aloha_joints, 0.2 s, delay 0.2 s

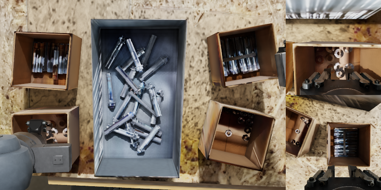R joints -95 -56 46 109 53 -16 -47, 407 -258 168, 0 0 -100, 98 17 0, 28. L joints 109 66 -40 -133 -79 23 0, 251 206 31, 0 0 -100, -100 0 0, 29. Camera 394 -1 836, -7 0 -100, -1 -100 0
[1.911, 1.158, -0.700, -2.325, -1.387, 0.409, 0.001, 0.28, -1.666, -0.975, 0.807, 1.910, 0.933, -0.271, -0.821, 0.27]

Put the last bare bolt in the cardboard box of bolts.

[1.608, 1.161, -0.682, -2.400, -1.407, 0.410, 0.221, 0.29, -1.671, -1.083, 0.932, 2.004, 0.759, -0.067, -0.821, 0.28]
